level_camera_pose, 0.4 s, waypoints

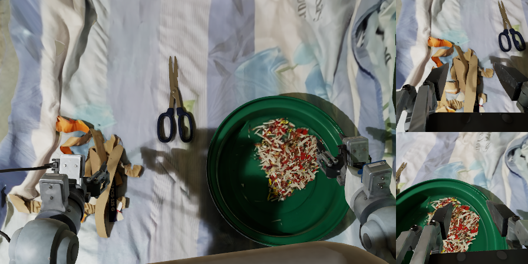R 286 1030 294, -14 64 75, 98 1 18, 52. L -231 1020 237, 3 76 65, 100 -1 -4, 65. Camera 1201, 0 96 29, 100 0 0
R571758324486564575598501518052 L442755309503576565600499496065

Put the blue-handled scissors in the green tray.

R592773313492571570599500512052 L466765326501587549600499501064
